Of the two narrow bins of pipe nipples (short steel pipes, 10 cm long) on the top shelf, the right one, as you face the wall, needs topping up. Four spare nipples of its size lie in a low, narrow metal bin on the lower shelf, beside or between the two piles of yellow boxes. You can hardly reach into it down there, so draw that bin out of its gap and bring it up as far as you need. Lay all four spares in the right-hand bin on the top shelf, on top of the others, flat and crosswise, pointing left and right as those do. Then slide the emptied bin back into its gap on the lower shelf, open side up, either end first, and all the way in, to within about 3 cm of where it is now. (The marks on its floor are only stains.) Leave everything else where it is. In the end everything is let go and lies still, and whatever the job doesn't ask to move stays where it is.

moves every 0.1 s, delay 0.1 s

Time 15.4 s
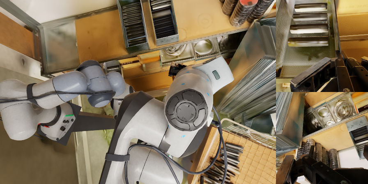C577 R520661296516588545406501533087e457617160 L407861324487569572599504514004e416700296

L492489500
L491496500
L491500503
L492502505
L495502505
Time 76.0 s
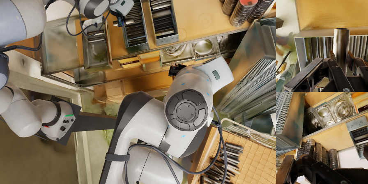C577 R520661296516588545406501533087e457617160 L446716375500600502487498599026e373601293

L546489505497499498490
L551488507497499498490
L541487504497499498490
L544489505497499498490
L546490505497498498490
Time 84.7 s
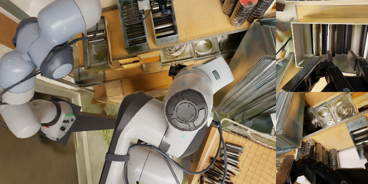C577 R520661296516588545406501533087e457617160 L490719385501600497482503598036e400632310

L450489489501503500500
L450494489502504499500
L449495488502504499500
L445495487502504499500
L452494489502504499500
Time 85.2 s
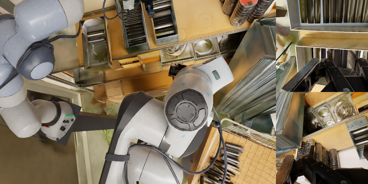C577 R520661296516588545406501533087e457617160 L475716383499600496483504598036e391619307

L450492488502504498500
L448492488503504498500
L444493487503504498500
L452493488503504498500
L451493487502504498500
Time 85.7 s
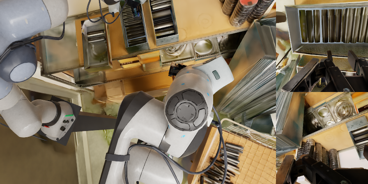C577 R520661296516588545406501533087e457617160 L460717382499600495484504599036e383610302

L450493487502504498500
L446494487503504498500
L454494489503504497500
L452495487503504497500
L450495486503504497500
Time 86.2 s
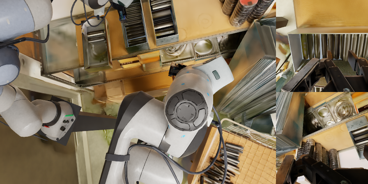C577 R520661296516588545406501533087e457617160 L444717380499600495485505599036e375603298

L446496486503504498500
L454496487503504498500
L453497487503504498500
L452498486503504497500
L448500486503504497500
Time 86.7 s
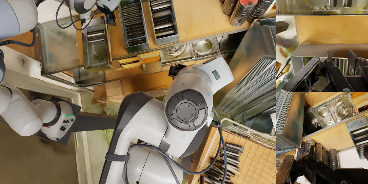C577 R520661296516588545406501533087e457617160 L430717378500600495486505599036e367599294

L455499487503504498500
L454501486503504498500
L454503486503504498500
L450506486504504498500
L457504487504504498500
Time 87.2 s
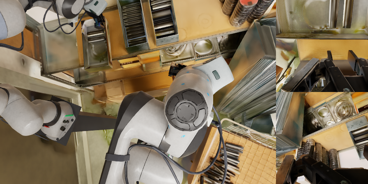C577 R520661296516588545406501533087e457617160 L415720376500600495487505599036e361596290

L457508487504504498505
L458512487504505498505
L457516487504505498505
L464524488503504498500
L472528488503504498500
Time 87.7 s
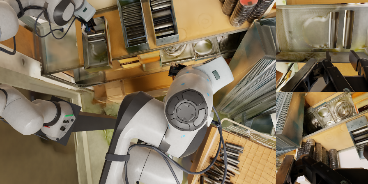C577 R520661296516588545406501533087e457617160 L401727374501600495488505599041e358595289

L482528490503503498500
L490520492503503498500
L495519495502503498500
L497518497502503498500
L498517497502503498500
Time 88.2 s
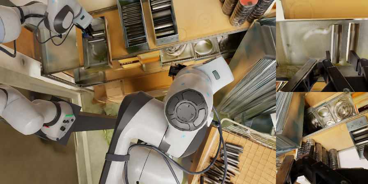C577 R520661296516588545406501533087e457617160 L395735372500600496489504599041e358596290

L498517497502502498500
L498515497502502498500
L499513496502502498500
L499511496502503498500
L500511496502503497500
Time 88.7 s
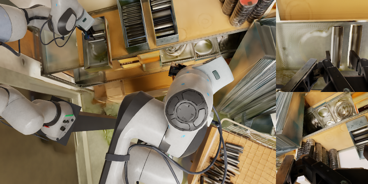C577 R520661296516588545406501533087e457617160 L395740372500600496489504599041e361597294

L500510496502503497500
L500507496502503498500
L500504495502502498500
L500502496502502498500
L500500496503502498500
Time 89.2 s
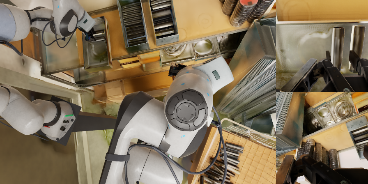C577 R520661296516588545406501533087e457617160 L395743372500600496489504599041e362598295

L500500496503502498500
L500500495502502498500
L499499495
L499497496
L498496498
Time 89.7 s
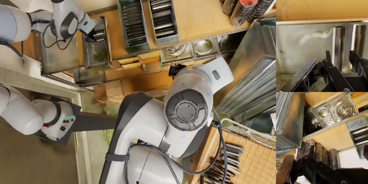C577 R520661296516588545406501533087e457617160 L395744372501600498491502600041e362598295

L499495499
L500495499
L500496498
L500498498
hold
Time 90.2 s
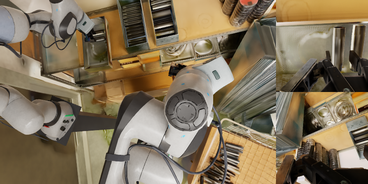C577 R520661296516588545406501533087e457617160 L395743371502600498491502600041e361597294

hold
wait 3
L501506500
L501510500500501501500
L501515500
L501519501
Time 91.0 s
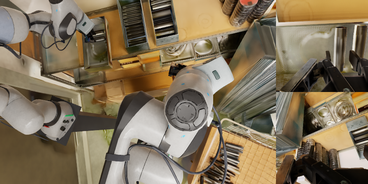C577 R520661296516588545406501533087e457617160 L395743370502600498491502600041e361597294

L501523503501501502500
L500526505
L500525506502500502500
L501524506502500502500
L501520506
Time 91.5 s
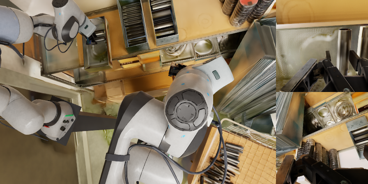C577 R520661296516588545406501533087e457617160 L395748369501600498492502600041e363599296

L502518505
L502514505
L502512506
L502510506
L502509506
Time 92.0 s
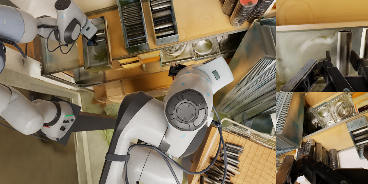C577 R520661296516588545406501533087e457617160 L394751369500600499492501600041e365600299

L502509506502500501460
L502509506502500501460
L502508505501500501460
L502507503500500501474
L502507503500500501474
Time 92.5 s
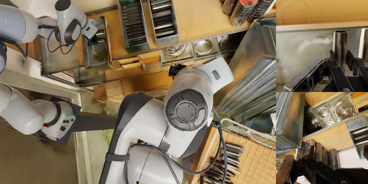C577 R520661296516588545406501533087e457617160 L395752370501600500492500600026e365600299

L502507503500500501474
L502507503
L502507503
L502507503
L502507503
L502490503
L502473502
L502450502
L501429501
L507414501
L504428499
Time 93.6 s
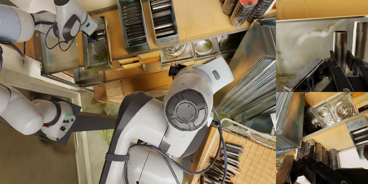C577 R520661296516588545406501533087e457617160 L397744372501600499492501600026e363598295

L508429498
L517437500502499502490
L528437504502498503490
L537447508502498503490
L541458509502498503490
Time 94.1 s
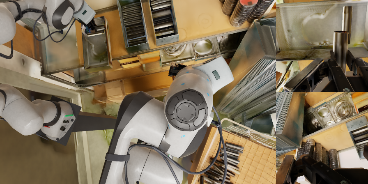C577 R520661296516588545406501533087e457617160 L406722374503600500491500600026e356594285

L539468510502498504490
L538479512501498504490
L539487515501498505490
L540491518501498505490
L528494515501498505490
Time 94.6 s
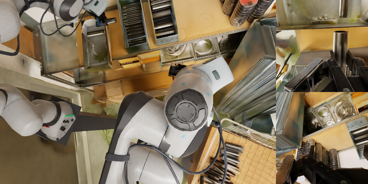C577 R520661296516588545406501533087e457617160 L423713376504600502490498599026e360595286

L528494515501498504490
L530493515502498504490
L536491516502498504490
L527490513501498504490
L530491514501498504490
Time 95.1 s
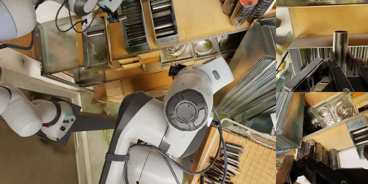C577 R520661296516588545406501533087e457617160 L437713379504600503489497599026e368598292

L531492516502498504490
L537492517502497504490
L527492514502498504490
L530494515502498504490
L532494516502498504490
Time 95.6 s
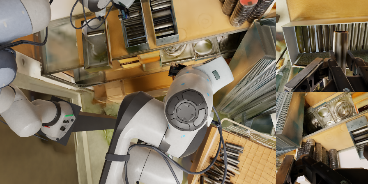C577 R520661296516588545406501533087e457617160 L451714382504600504488497599026e375603297

L537494518502497504490
L527493516502498504490
L530494517503498504490
L532496518503498505490
L537495519503497505490
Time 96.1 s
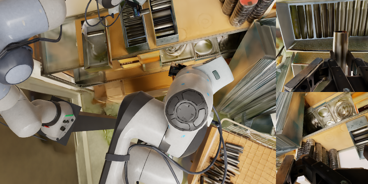C577 R520661296516588545406501533087e457617160 L464716385504600504487497599026e383610302

L528494516503498505490
L531496518503498504490
L529496519503498504490
L529495519503498504490
L527495518504498504490
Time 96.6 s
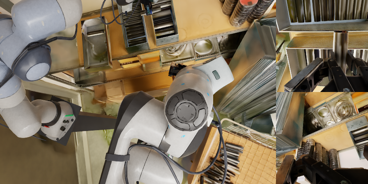C577 R520661296516588545406501533087e457617160 L477718388504600504486497599026e391618306

L518493515504498504490
L514492514504498505490
L510491513503498505490
L509489513503498505490
L508489513504498504490
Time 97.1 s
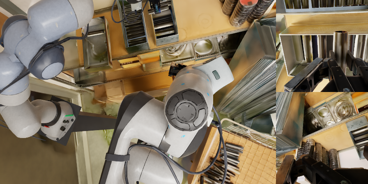C577 R520661296516588545406501533087e457617160 L486721390504600504486496599026e397626309

L507490512504498504490
L506490511504498504490
L505490510504498504490
L505489510504498504490
L502488510503498504490
